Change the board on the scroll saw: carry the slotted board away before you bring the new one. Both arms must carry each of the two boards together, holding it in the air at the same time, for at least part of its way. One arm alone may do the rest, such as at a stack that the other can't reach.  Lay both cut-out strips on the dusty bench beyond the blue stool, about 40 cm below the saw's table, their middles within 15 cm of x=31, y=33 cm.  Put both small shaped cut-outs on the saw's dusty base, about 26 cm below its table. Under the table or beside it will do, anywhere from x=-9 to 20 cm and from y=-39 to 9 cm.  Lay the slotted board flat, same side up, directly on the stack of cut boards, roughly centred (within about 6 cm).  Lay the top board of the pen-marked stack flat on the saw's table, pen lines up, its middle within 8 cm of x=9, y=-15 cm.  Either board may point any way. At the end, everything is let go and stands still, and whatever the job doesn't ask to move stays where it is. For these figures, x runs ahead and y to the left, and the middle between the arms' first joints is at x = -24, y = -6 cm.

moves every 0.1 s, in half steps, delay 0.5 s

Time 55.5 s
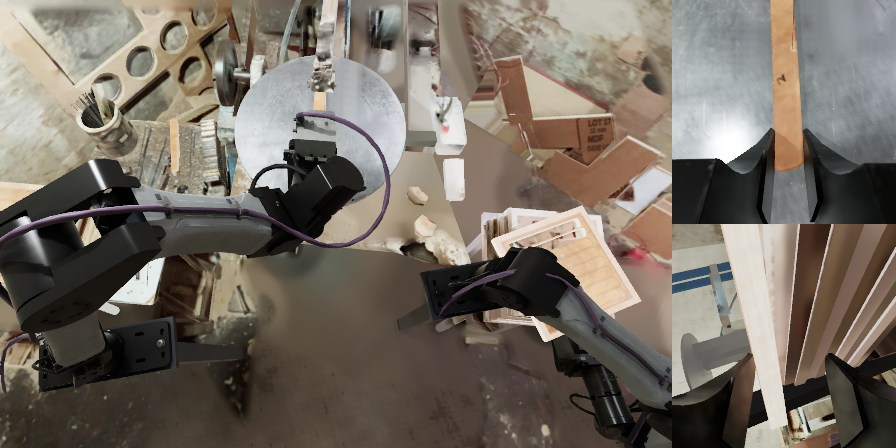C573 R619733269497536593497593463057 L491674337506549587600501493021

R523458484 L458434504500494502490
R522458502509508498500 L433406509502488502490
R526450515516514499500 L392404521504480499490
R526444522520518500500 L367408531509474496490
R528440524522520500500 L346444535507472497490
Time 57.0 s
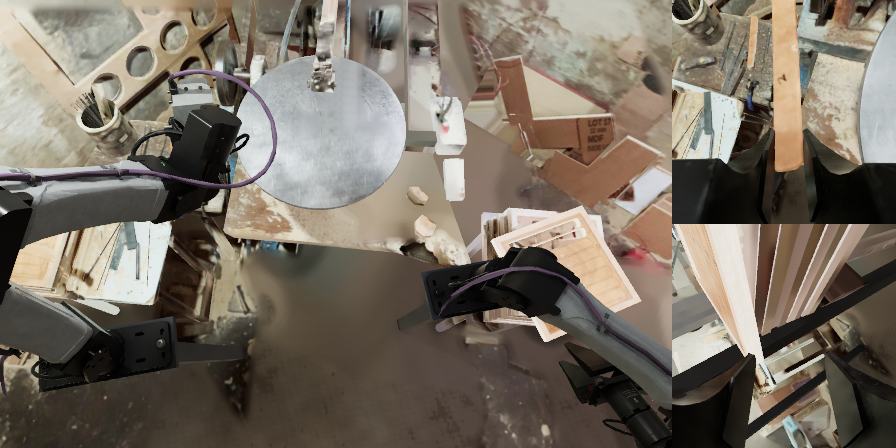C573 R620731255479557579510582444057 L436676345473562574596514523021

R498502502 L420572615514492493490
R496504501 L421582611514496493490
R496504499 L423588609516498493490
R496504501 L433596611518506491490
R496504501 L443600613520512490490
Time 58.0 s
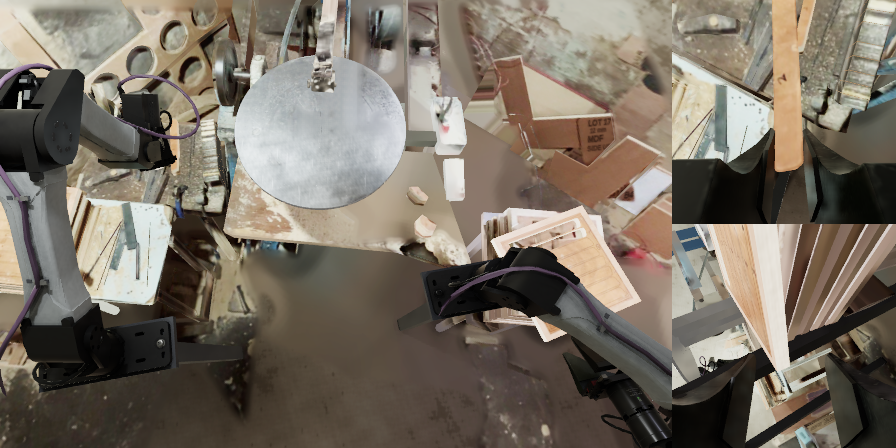C573 R621727258482550585505586450057 L394727364466581549592516536021

R498504498 L520584585527536479490
R498504498 L518562565522526484490
R498504498 L514548552519518487490
L509532538514512491490
L503524535513508494490
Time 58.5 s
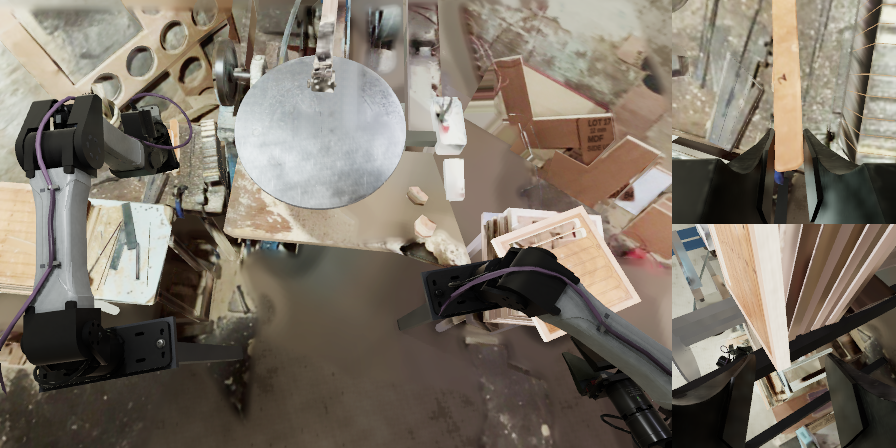C573 R620727259482550585505586450057 L389759377485582555597502522021

L503520527509506496490
L502518523507504495490
L500508520505502495490
L500502518505502497490
L499496516
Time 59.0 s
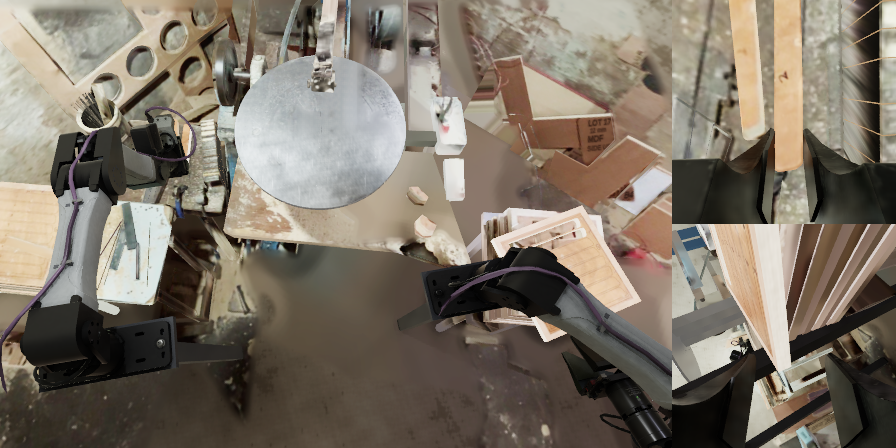C573 R620727259482550585505587450057 L392775383499578562599494510021

L499492516505502497490
L498492518505502497490
L498490518505502497490
L499490516505502497490
L498490518505502497490
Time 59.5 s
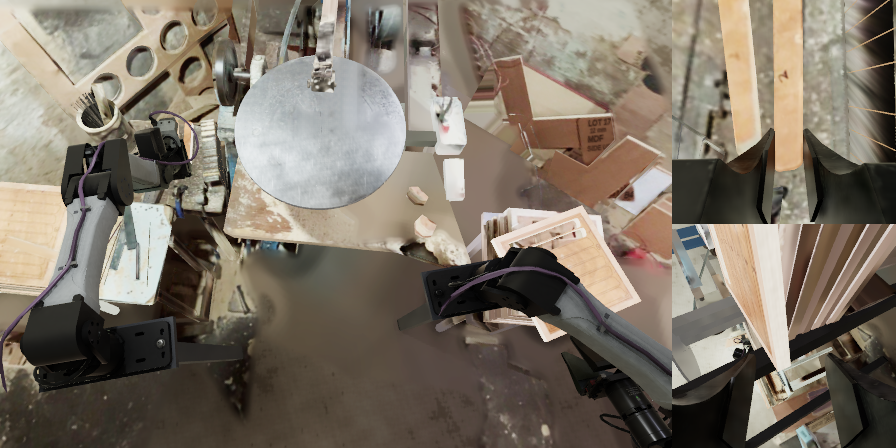C573 R620727259482550585505586450057 L392780384500578563599493509021

L499490516505502497490
L499490516
L499490514
L497490514
L498492512
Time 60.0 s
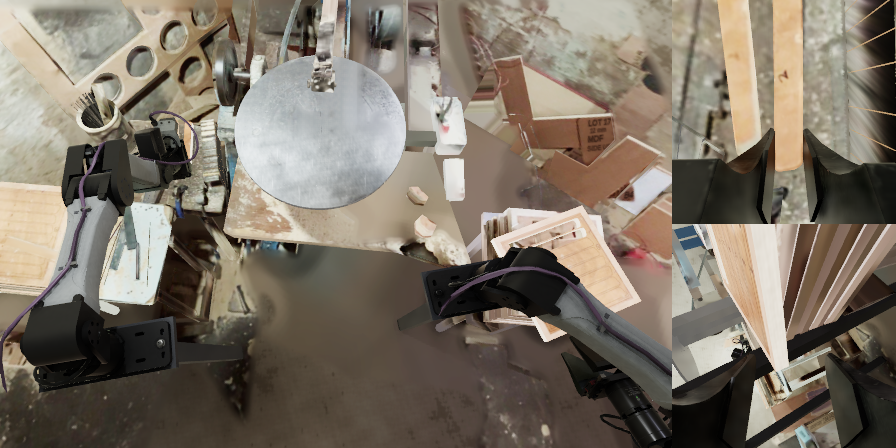C573 R620727259482551584505586449057 L392780384500578563599493509021

L498494508
L496494507
L496494507
L496494507
L496496507
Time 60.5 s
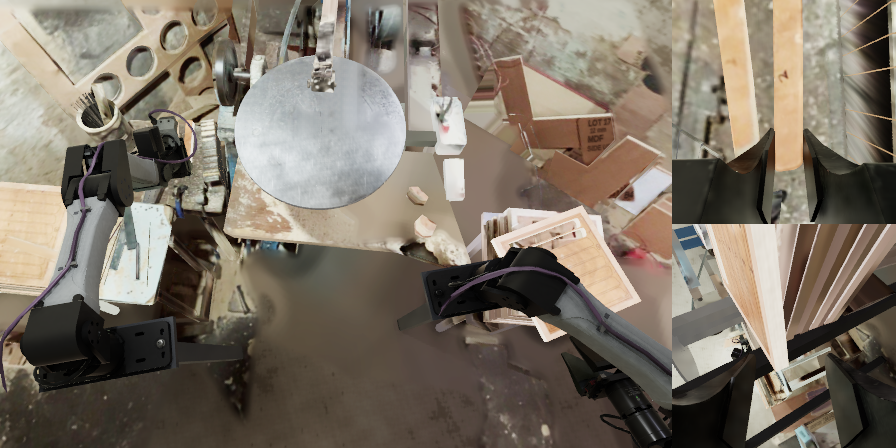C573 R620728258482551584505586449057 L393780385502577563599491508021

L496496507
L497496505
L499498504
hold
hold
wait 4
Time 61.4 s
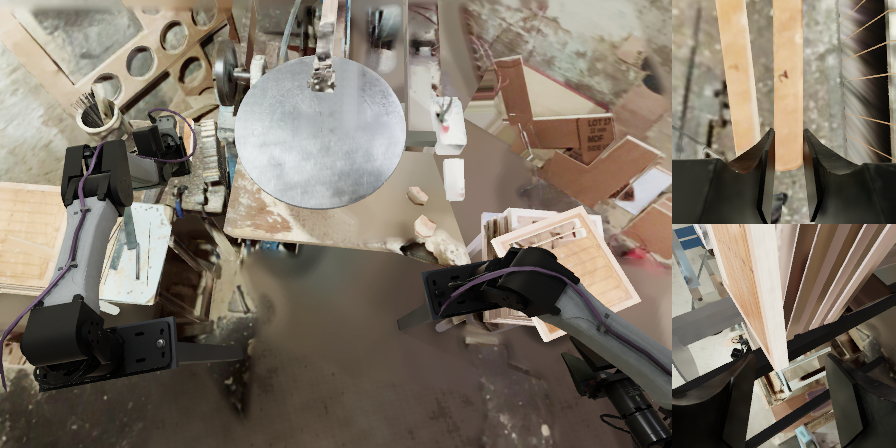C573 R620728258482551584505586449057 L392779386502577564599491508021

L500500498500500500514
L500500498500500500514
L500502498500500500513
L501502496
L501504494
L499504494
L501504494
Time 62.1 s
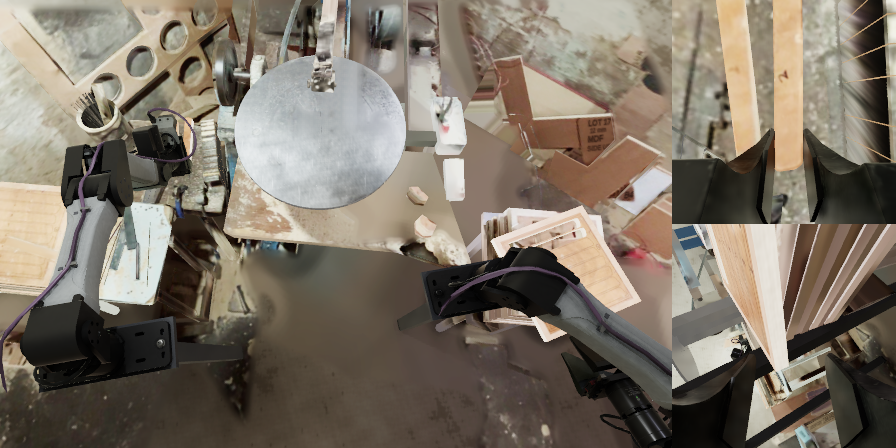C573 R620728258482551584505586449057 L392779386502576565599491508027

L501496494
L501488494
L497460495
L492430498494500501500
L465382511493500503525
L437334541499500506525
L396318541496504507515
L374330520489508506500
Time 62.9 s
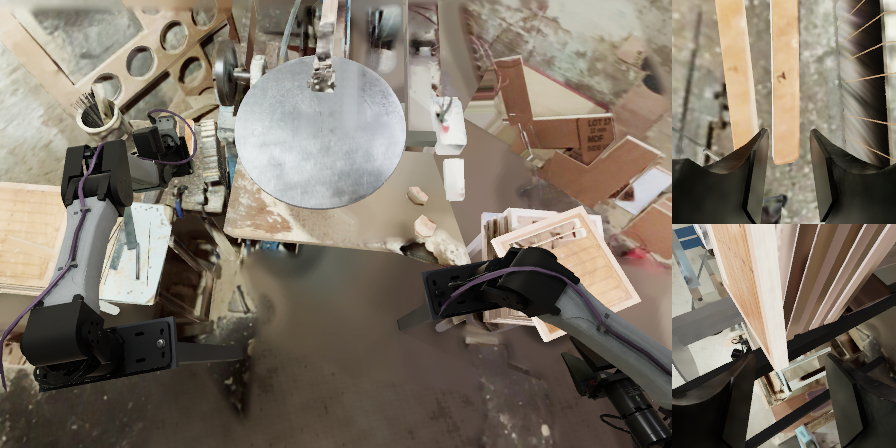C573 R620728258482551584505586449057 L392779386502575566599491507034

L367360480479512504500
L375388441467516502500
L388402419464520499500
L397398414464522499500
L396388418470524498500
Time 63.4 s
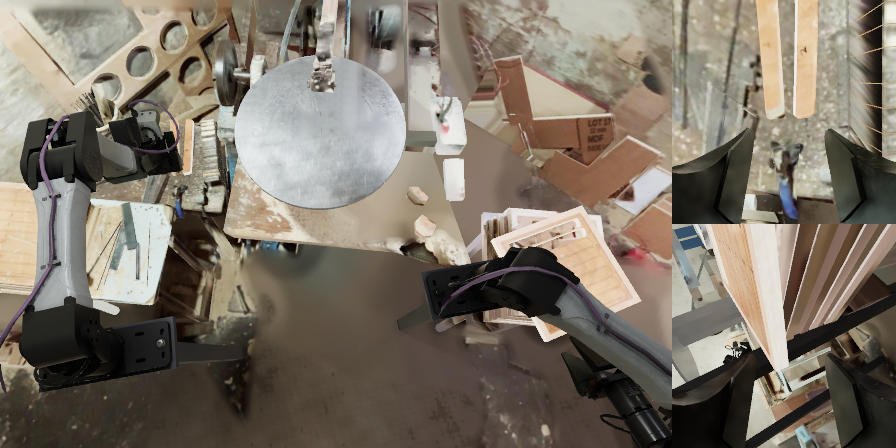C573 R620728258482551584505586449057 L387766380501581558599492509059

L390376425474524499500
L385370432480524500500
L384366436484524501500
L401386446485524501500
L415408455488522500500
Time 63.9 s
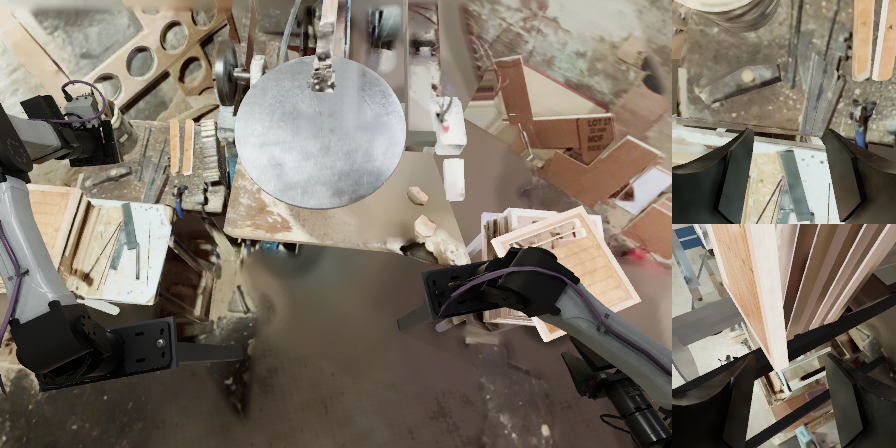C573 R620728258482551584505586449057 L356745373498588548600498508059

L450438474491520496500
L478464486491516494500
L507484487490512490500
L524502482490510488500
L533512480489508486500
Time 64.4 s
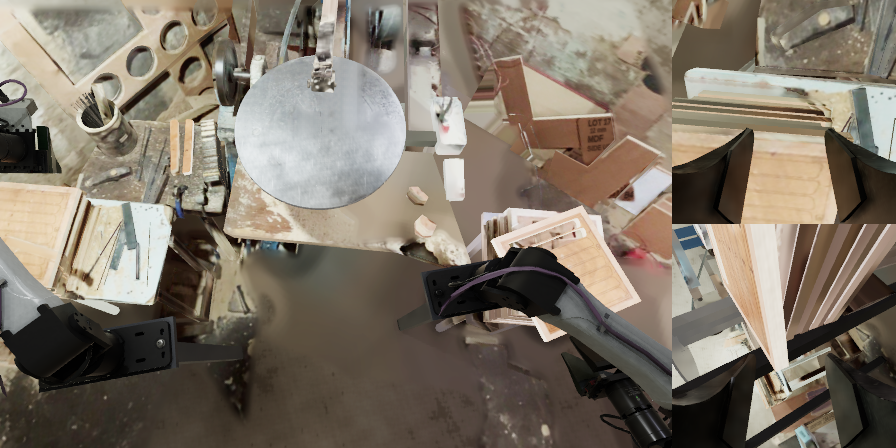C573 R620728258482551584505586449057 L328728358497593537600503500059

L534516480491506486500
L532514484493504486500
L529510487492504488500
L525508489494504489500
L518506491496502491500
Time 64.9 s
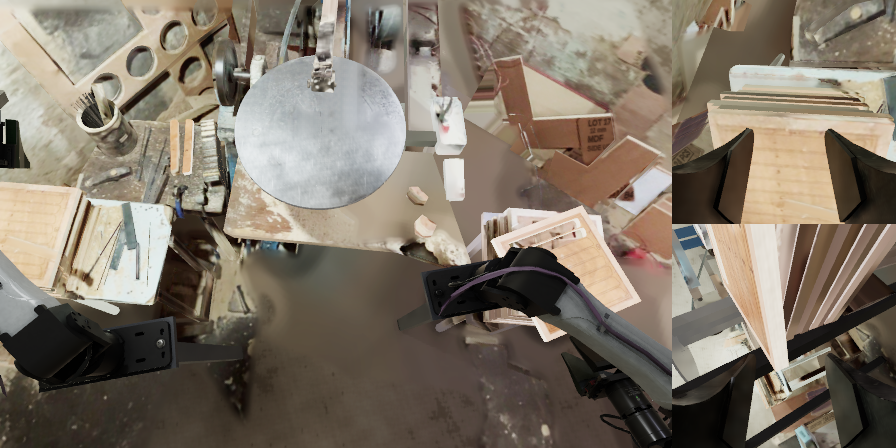C573 R620728258482551584505586449057 L318720358495593537599508494059

L509500496
L502496502
L497494504
L497496504
hold
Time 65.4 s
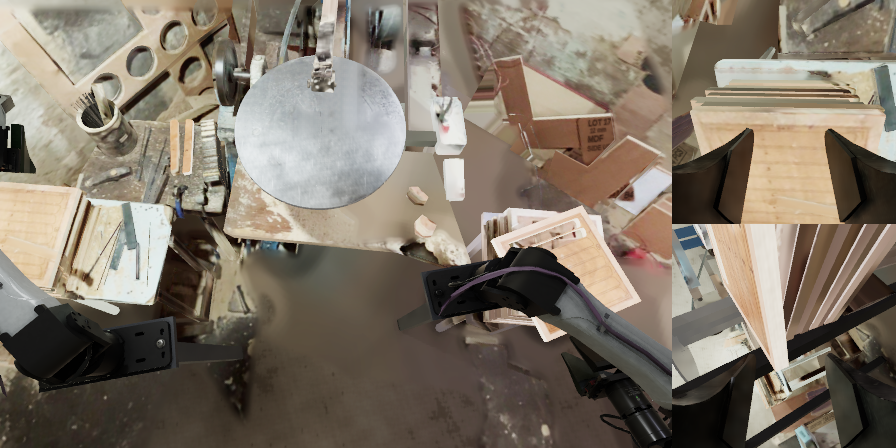C573 R620728258482551584505586449057 L321722356500594533600503492059

hold
L493514507
L487528514
L487544516
L495550505498502500500
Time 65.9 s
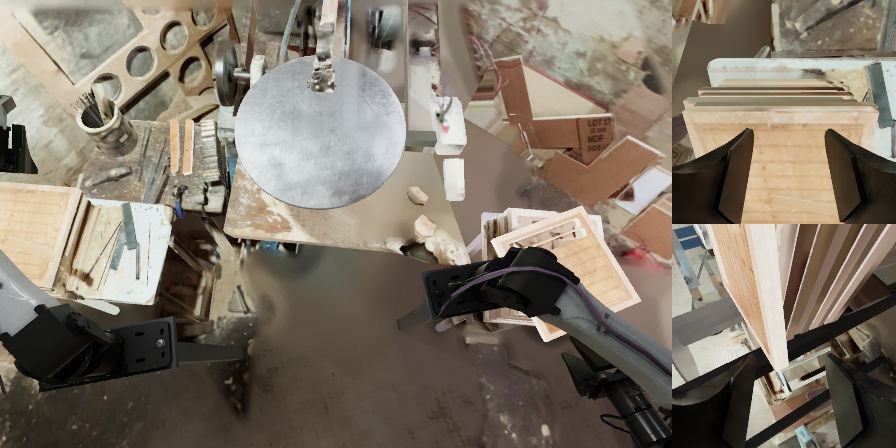C573 R620728258482551584505586449057 L322722356502594533600501492059

L500546498
L498536500
L495520503
L495514503
L498514502
L498518500
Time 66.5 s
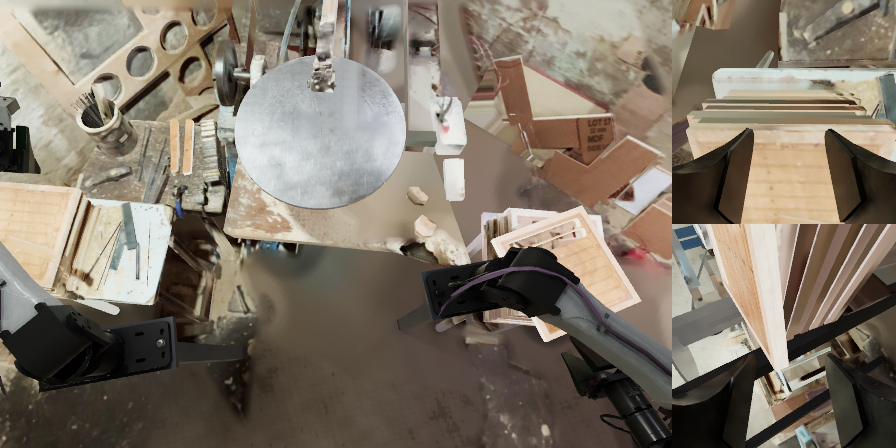C573 R620728258482551584505586449057 L320728358501594534600502492059

L500522498
L500522498
L498516500
L498510500
L498504502
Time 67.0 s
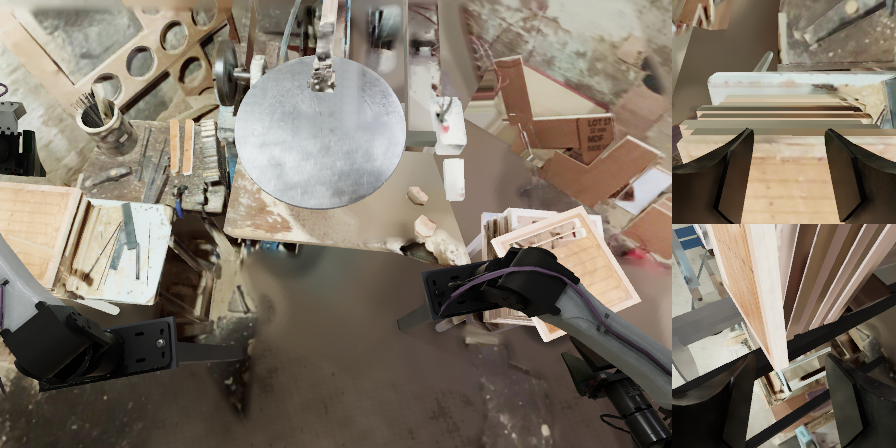C573 R620728258482551584505586449057 L319732359501594534600502491059

L497502504
L497502504
hold
hold
hold
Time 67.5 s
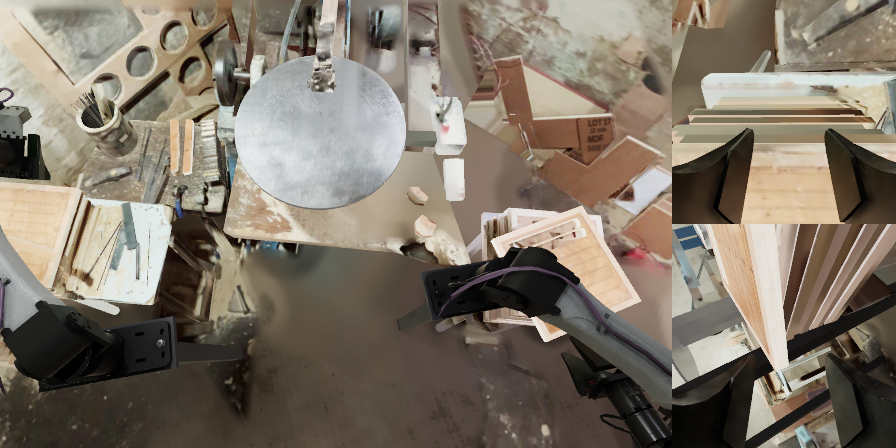C573 R620728258482551584505586449057 L320736358502594533600501491059

hold
hold
hold
hold
L497502493
L498504487
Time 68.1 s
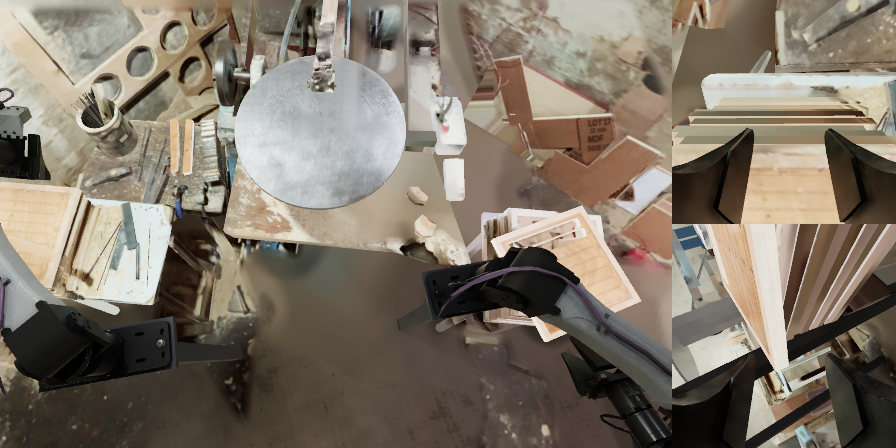C573 R620728258482551584505586449057 L320736358502594533600501491059

L499504465
L498504447
L489486433
L477472412
L473474397493496503500
L470476396489496504500
L469480398487494504500
L472484415485492505500
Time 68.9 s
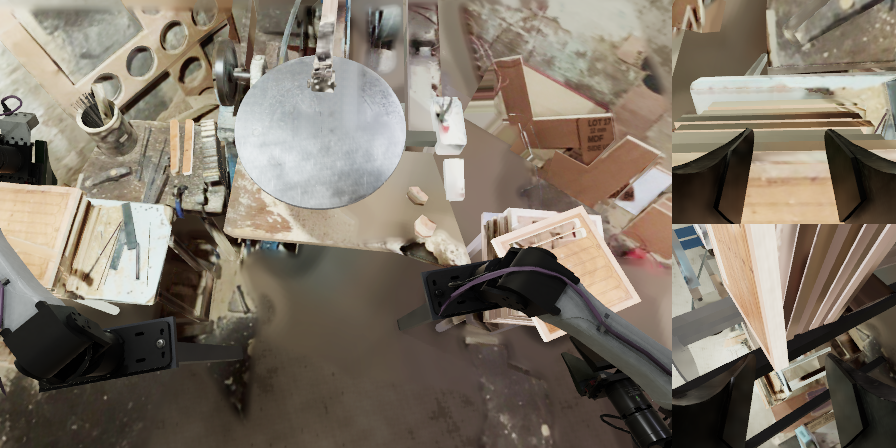C573 R620728258482551584505586449057 L322740357503594534599501489059

L475486420485492505500
L477488420483492505500
L478488414481492504500
L477490412481492504500
L479490410479492504500
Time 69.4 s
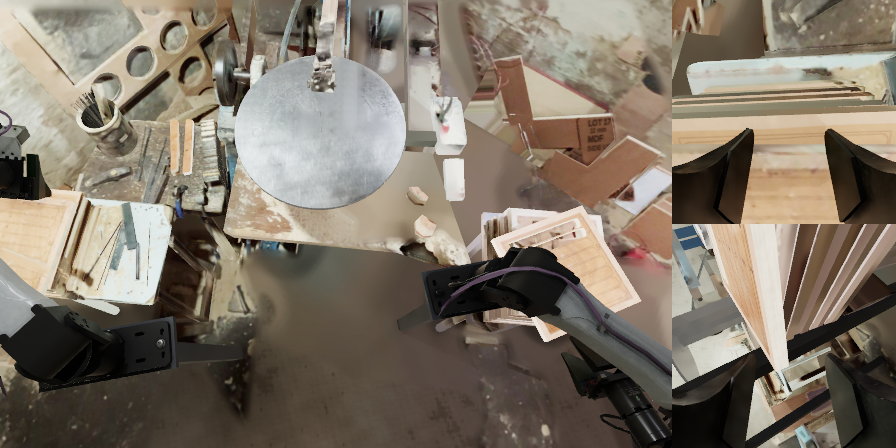C573 R620728258482551584505586449057 L322737348505591540599500487059

L479492410479492504500
L481492413479492504500
L480494415479490504500
L480496415477490504500
L482496417477490504500
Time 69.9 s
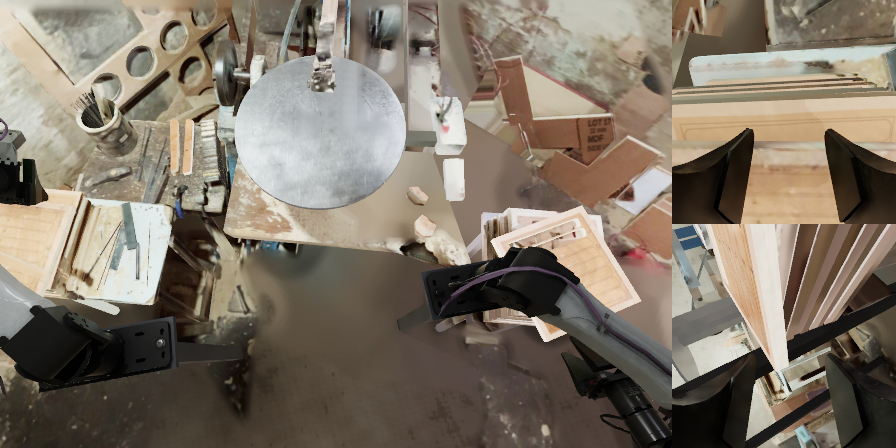C573 R620728258482551584505586449057 L321736345505590542599501487059

L482496417477490504500
L481496419477490504500
L483498419475490503500
L483498419475490503500
L483498419475490503500
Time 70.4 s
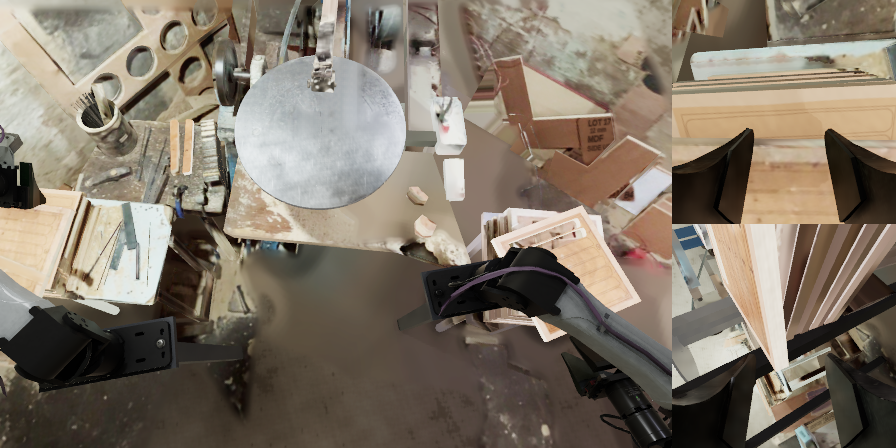C573 R620728258482551584505586449057 L320735344505590543599501486059

L483498421475490503500
L483498419475490503500
R502486500 L483490423475490503500
R504472501500498498500 L484482427475490503500
R507432505497490493516 L485458432475490501500
R516394503493482486516 L487434434476488499500
R524354513486470477510 L485406411478480488500
R524340523481458470500 L484386395484472477500
R505340546480446467500 L479388371496460458500
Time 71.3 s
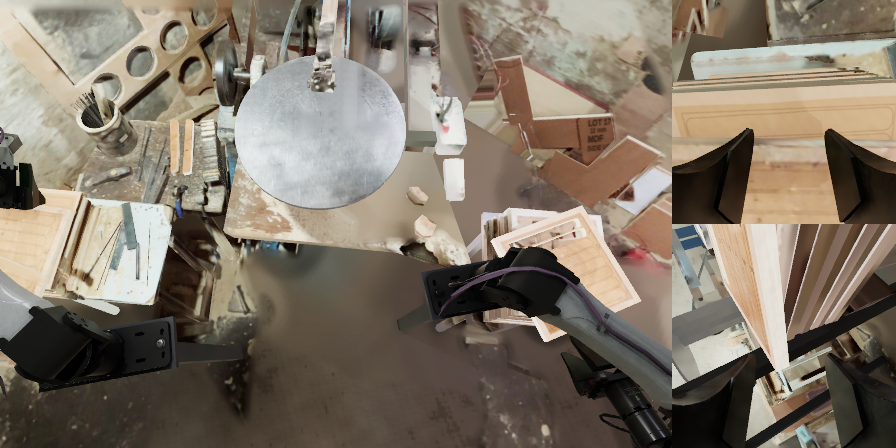C573 R620727259482550584505586450057 L320735343505590544599501486059

R490352561480440467500 L484396362507452444500
R469368575480436467500 L498416355517444432500
R457380581478432467500 L506422358523440425500
R442396588479428463500 L514430366529436424500
R435408591477424461500 L526442371532434423500
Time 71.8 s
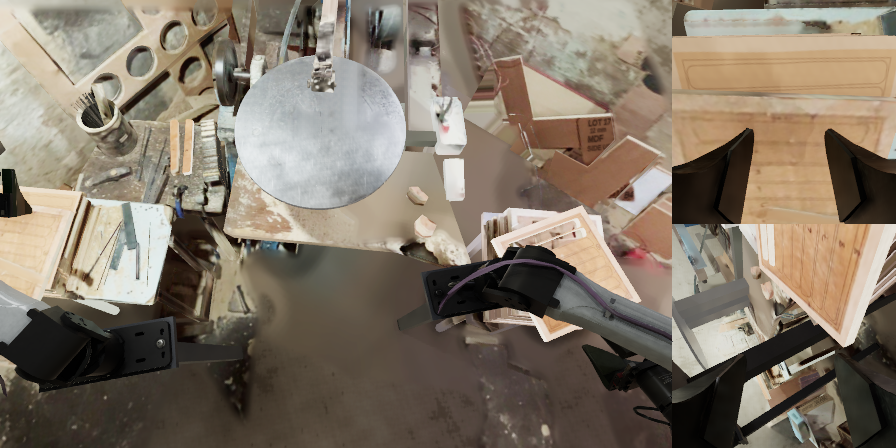C573 R620703264474555579517583448072 L317727332508593537600494494059

R425426591478422457500 L551470376533434415500
R421438590478422455500 L562484384536432411500
R418454586483428454500 L560496402541432414500
R418464584485432452500 L555500419546430419500
R420474576493440454500 L550516443551430427500
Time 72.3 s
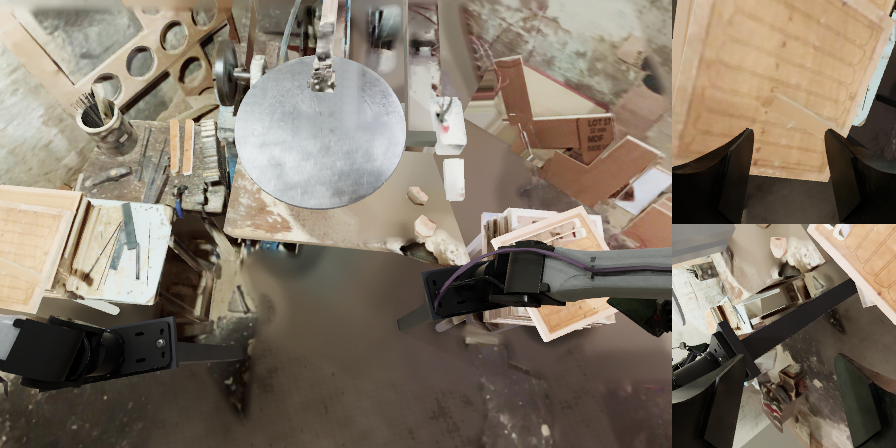C573 R610674284455570556553571454072 L307715301520582553588462527059

R423480572497444455500 L547530460557430430500
R426484565507450456500 L541536490555436438500
R426486565512452458500 L533534509552442445500
R422486562522456462500 L524508525541456457500
R420484564527458465500 L506490530533466468500
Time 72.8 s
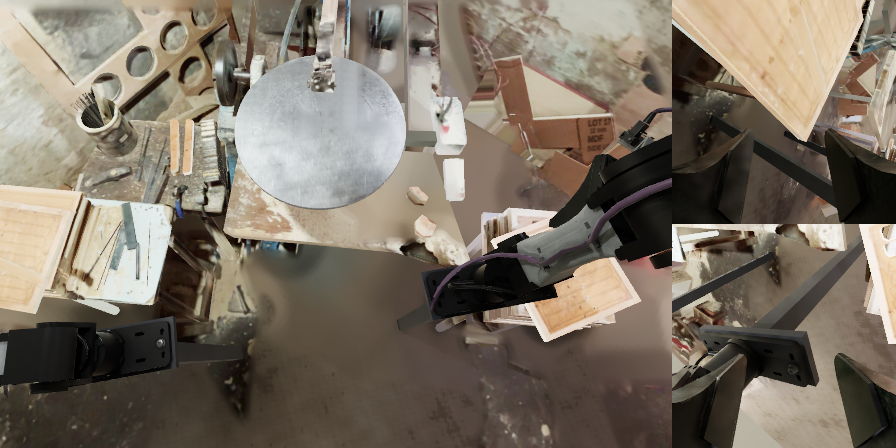C573 R591661302453585523585551486072 L310719276521562576553428544059

R414484563534460470500 L492474521522478480500
R410482566540462475500 L493476515515484485500
R399480566547462481500 L502482511511490484500
R389476568552462486500 L506484509509492485500
R374472571561460490500 L508486510507494485500
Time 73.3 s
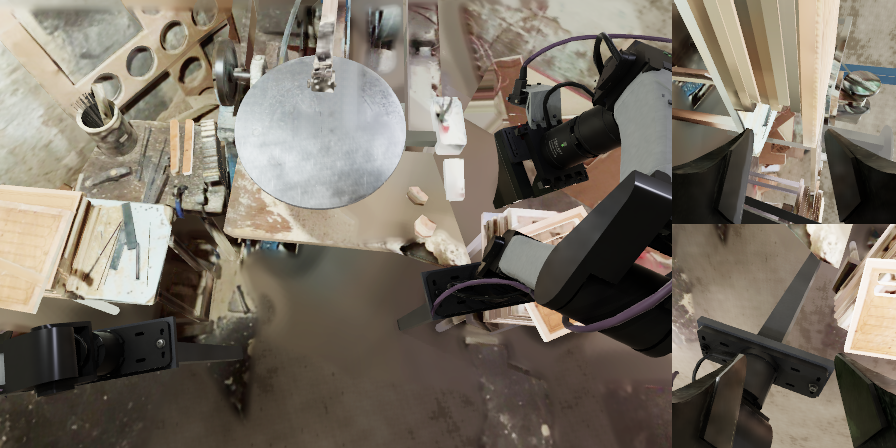C573 R566655314468595505589528535072 L319734270502532595511406532059

R361468574568460495500 L511486508507494485500
R341462581580460499500 L507486507506496489500
R324456586587460505500 L499486504503498495500
R306452586592464508500 L496488501
R291442587597466513500 L498490502
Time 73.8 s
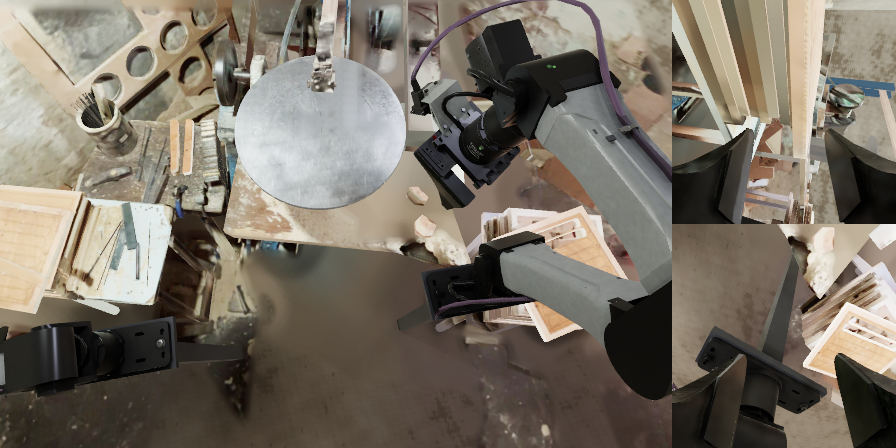C573 R546653316477597507571512569072 L317732271497528596508404528059

R281430579602468520500 L498490500
R277422568605470525500 L500492500
R275412553607472525500 L498492500
R274404539608474523500 L498492500
R275396523604480523500 L496492499
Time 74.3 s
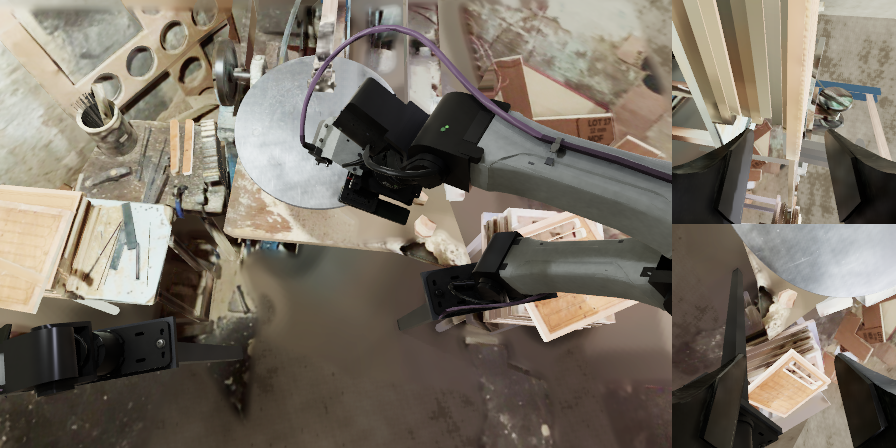C573 R517654317480593531530475592072 L318732272496525597502403525059

R280390510602484522500 L496494499
R300390499593492523500 L494494499
R322394491586496521500 L495494497
R369402494567504523500 L495496497
R405410497550508524500 L495496497
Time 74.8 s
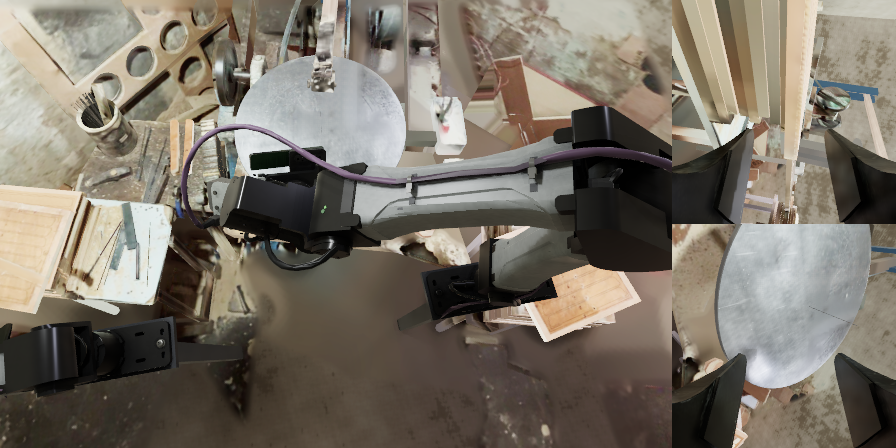C573 R482652320468568566500431572072 L318731272496525597501403525059

R445422501534510525500 L495496497
R465434503521510527500 L495496497
R478448500513508525500 L495496497
R480458498509508524500 L498500498
R480462498508508524500
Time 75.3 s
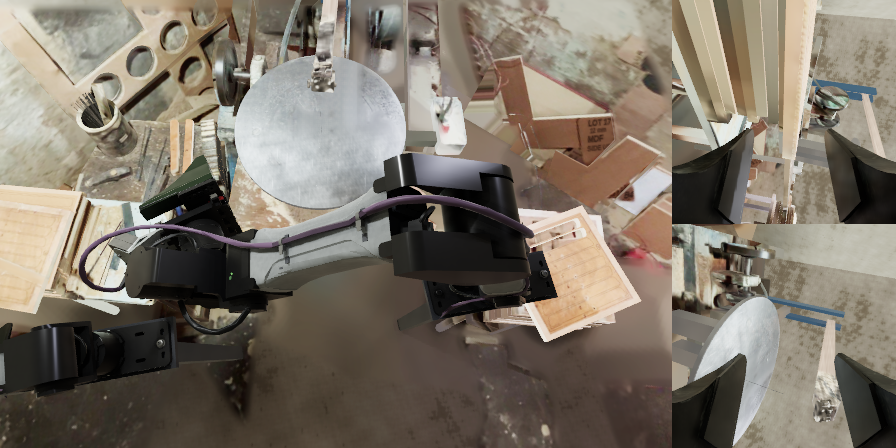C573 R449646317457534584489406533072 L319731273496525597500403525059

R480464496508508524500
R482468497506506524500
R486476497502504519500
R490482500501502516500
R492488500500500512500
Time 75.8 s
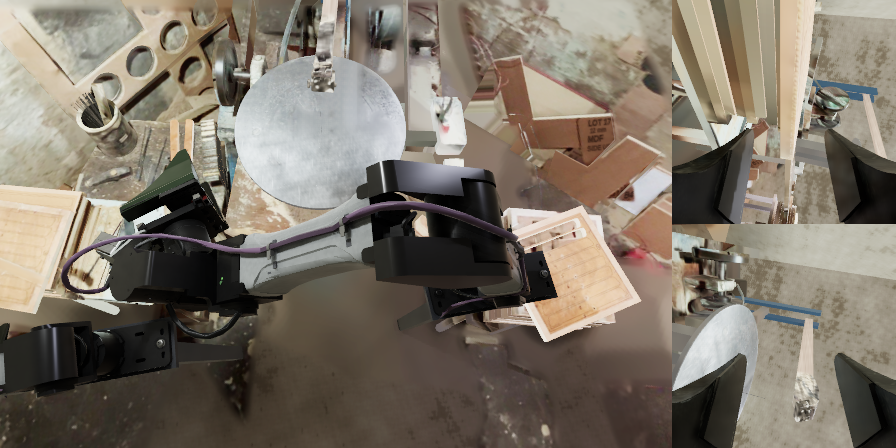C573 R446641318458526587490403524072 L318730272496525597501403525059

R494494501498500508500
R496500501
hold
hold
hold
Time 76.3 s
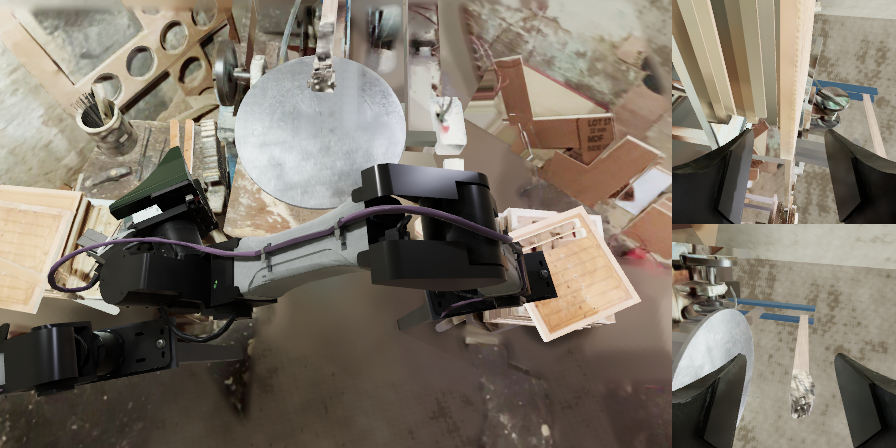C573 R444637318459520589498402521072 L318730272496525597501403525059

L496506511500504498500
L491512523500508498500
L491516543501508496500
L516532564502510488500
L534540576504506480500
L526540572503500484500
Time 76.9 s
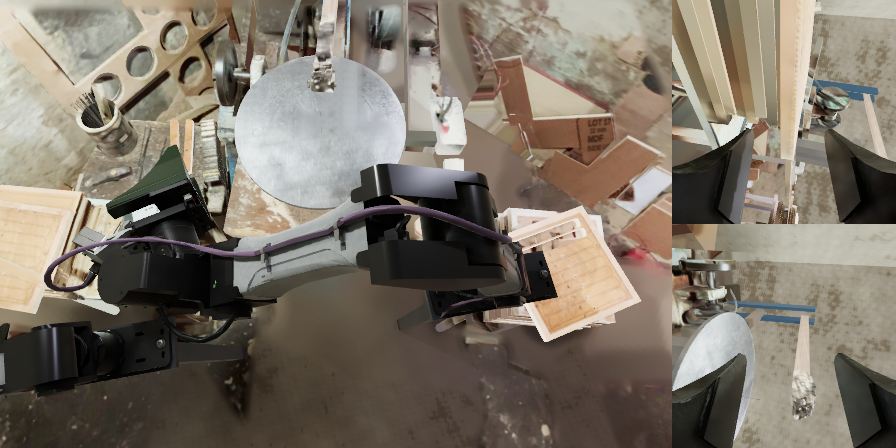C573 R443637318458519589500402521072 L318730272496525597501403525059

L517532558504494489500
L486510542504492501500
L457492524504490513500
L453484511506492513500
L464486505506492509500
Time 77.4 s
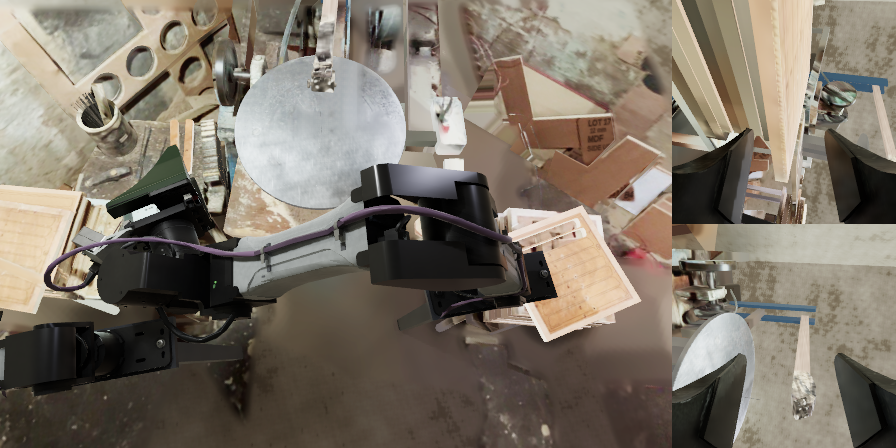C573 R443636318458519589500402521072 L316731281504526596504404526059

L478492506507494505500
L482494507505494503500
L484494507505494503500
L489494506505496503500
L491492504
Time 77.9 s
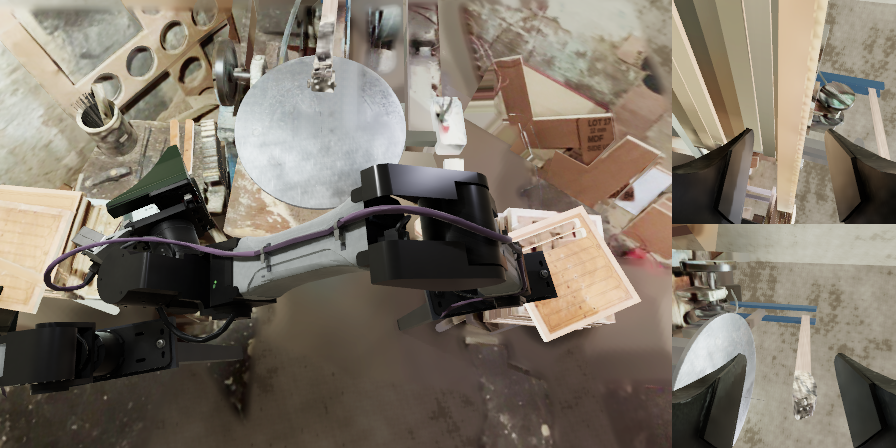C573 R443637318458519589501402521072 L319734287505527596500404527059

L493494503
L496496501
L496498501
L498498500
hold
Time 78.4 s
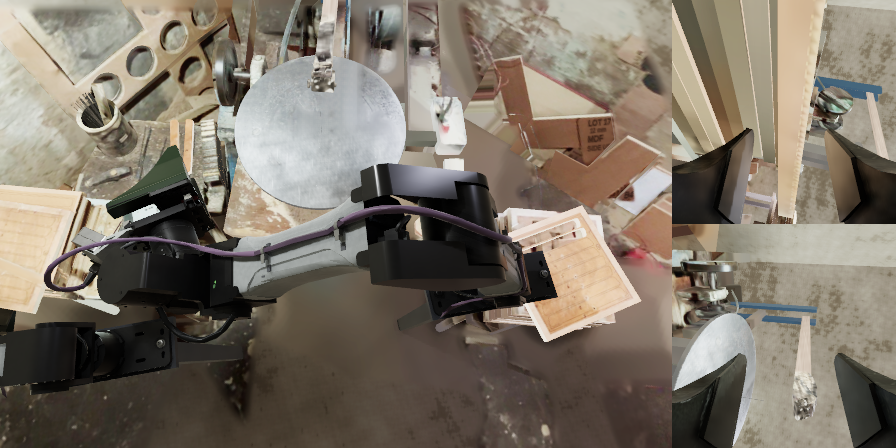C573 R443637318458519589500402521072 L317734288502526597500403526059

hold
hold
hold
hold
L500500498498500500460
L500500498498500500460
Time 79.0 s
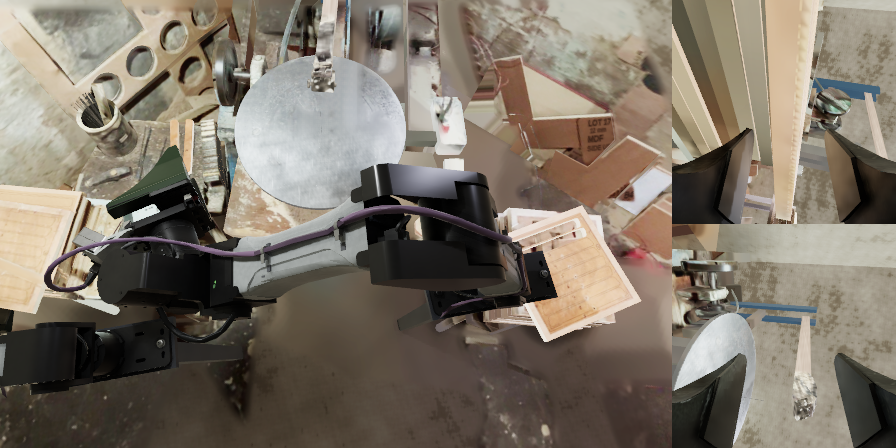C573 R443637318458519589500402521072 L316733288501525597501403525059

L500502500498500500460
L502502500500500498479
L502502498500500498480
L502502498500500498480
hold
L502500500
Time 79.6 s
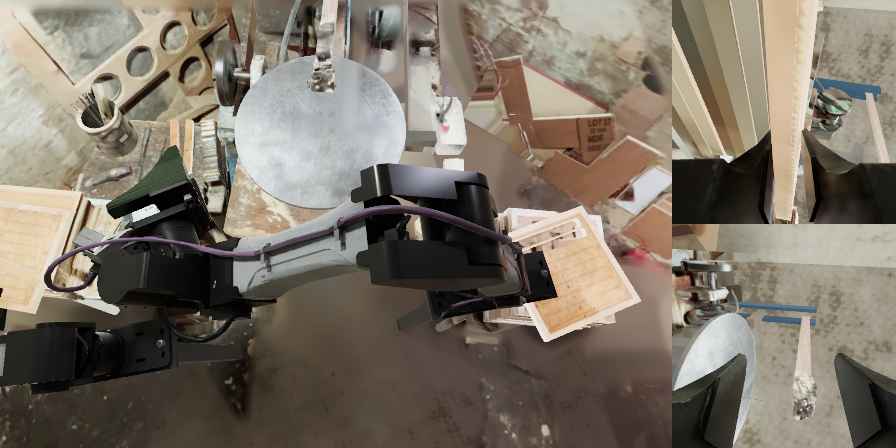C573 R443637318458519589500402521072 L316733288501525597502403525020

L502500498
L502490500
L502480500
L502460500
L502444500
L504424501498500500482
L504412503498500502484
L512398513500500500485
L512382521506498501486
L517364538516496501486
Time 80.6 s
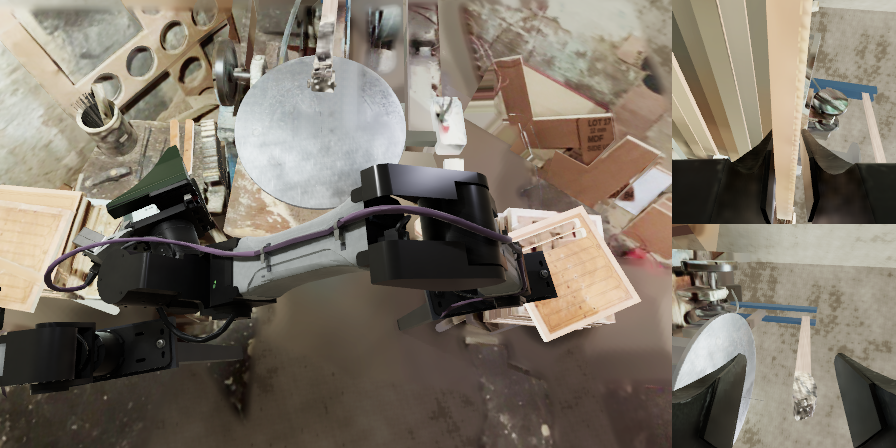C573 R443637318458519589500402521072 L316730289501523597501403523017

L522350553524496505490
L534350566526498503490
L545352570530498502490
L557360572531500500490
L563362572533502498490
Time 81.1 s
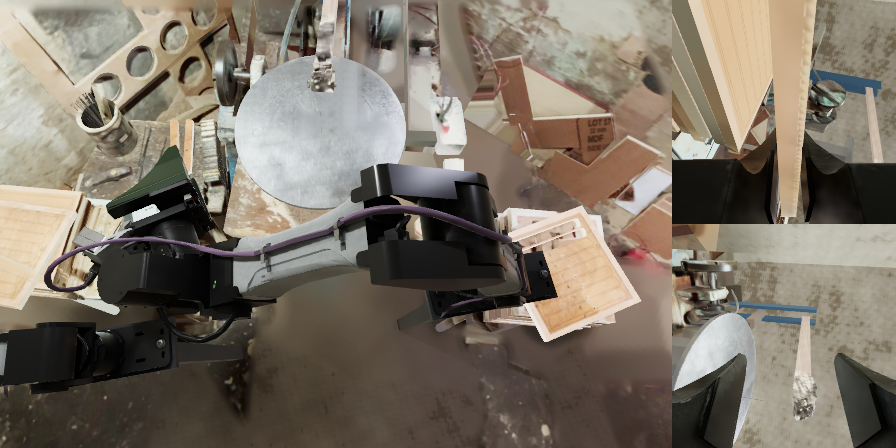C573 R443637318458519589500402521072 L321716289505531595502405531015

L569366573531506498490
L572368571529508498490
L580370571527510495490
L584374570524512494490
L590382569520512492490
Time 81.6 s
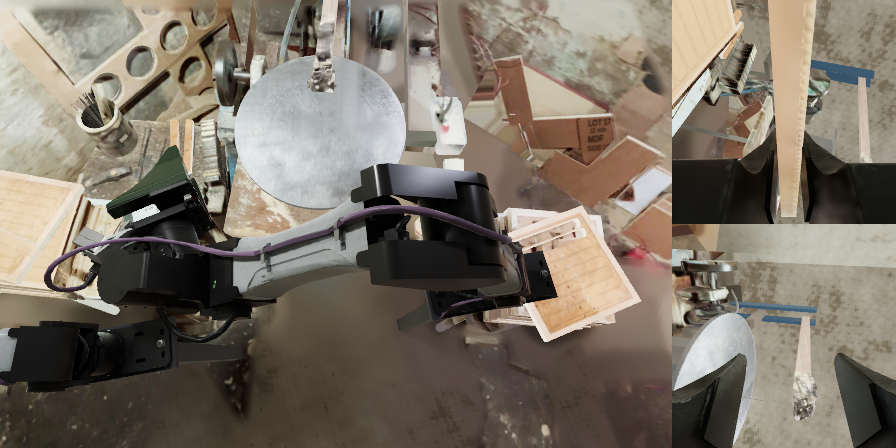C573 R443637318458519589500402521072 L333698298508532594503405532015

L593388565516514493490
L596394562514514493490
L594396559513514494490
L597398558515512495490
L599398556515512495490
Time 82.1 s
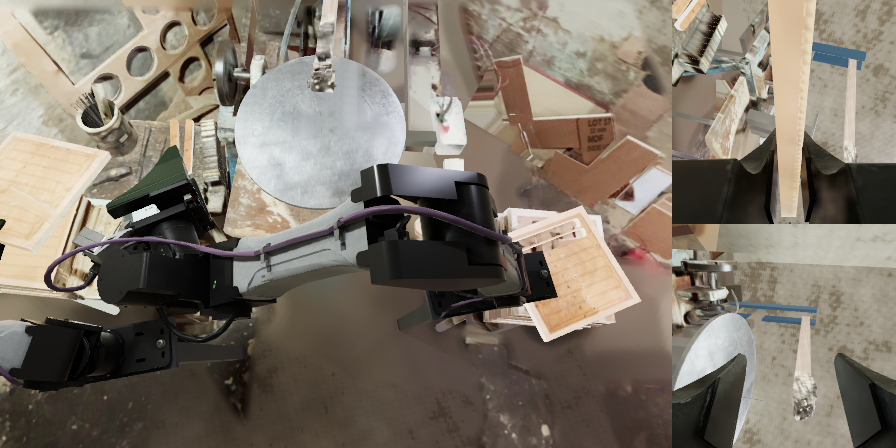C573 R443637318458519589500402521072 L353679312517532593501405533015

L598400552519512496490
L596400550521512498490
L591404546524512501490
L589406546526512501490
L581410543528510503490
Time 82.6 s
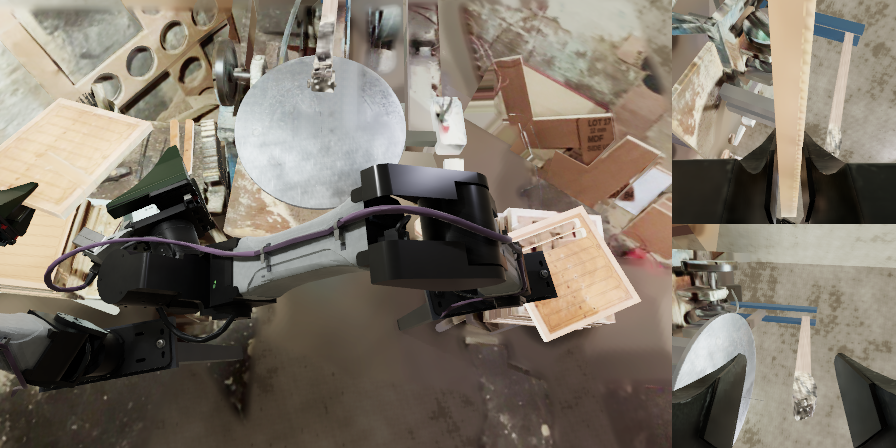C573 R443637318458519589500402521072 L376664323527535590498407537015

L575414541530508504490
L564418539531506506490
L553422539533504509490
L537426538535500511490
L528426536538498512490
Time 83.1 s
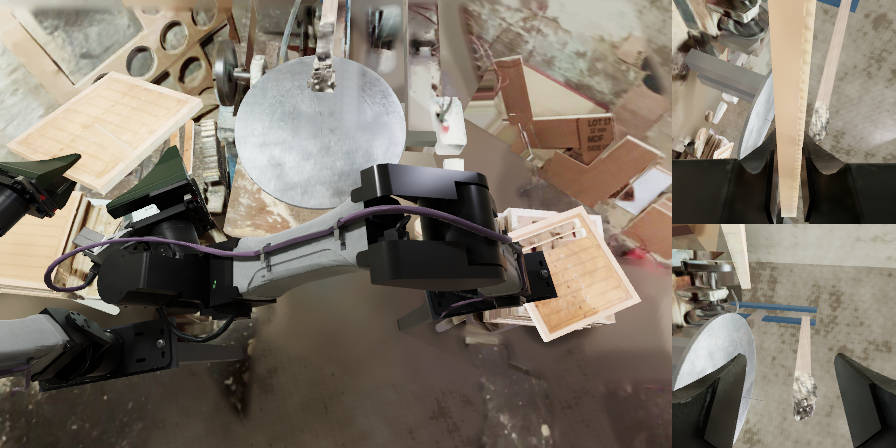C573 R443637318458519589500402521072 L399653329538533586495408538015

L514428533540498512490
L506428532540496514490
L496426530542498514490
L493426527542498514490
L491428525542500514490
